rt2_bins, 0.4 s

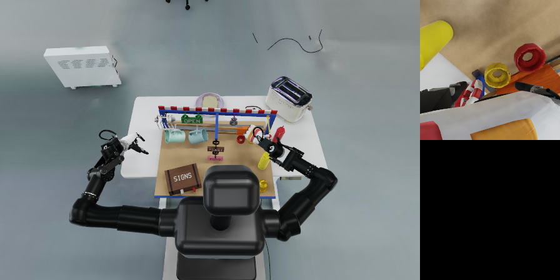R 500 -195 171, 18 -12 -98, 59 81 1, 64, tips -46 105 190, -50 192 197, -51 123 149, -71 125 142, -93 128 136. L 382 373 270, 4 -73 -68, 85 38 -37, 90, tips -1 110 174, -4 222 177, 17 140 131, 32 150 122, 53 158 115. Camera -172 33 1299, 51 1 -86, 3 -100 0

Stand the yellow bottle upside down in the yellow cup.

0 94 123 140 151 134 112 62 128 128 128 128 128 128 128 128 128 128 128 128 128 128 128 128 128 128 128 128 128 0 128 128 128 128 128 128 128 128 128 128 128 128 128 128 128
